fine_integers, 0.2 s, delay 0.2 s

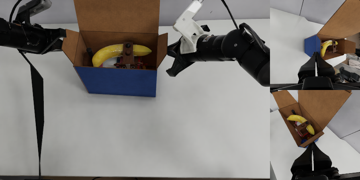R 367 -81 242, 42 57 -71, 80 -59 -1, 0. L 389 222 243, 32 -48 -81, -3 -87 50, 0. Camera -11 -21 851, 40 5 -92, 1 -100 -5
36713,-8055,24190,-23367,-11724,-9643,0,38944,22205,24279,25827,718,4393,0

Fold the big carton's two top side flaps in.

37246,-3228,24800,-23388,-11746,-9589,0,38852,17432,24491,25851,828,4169,0
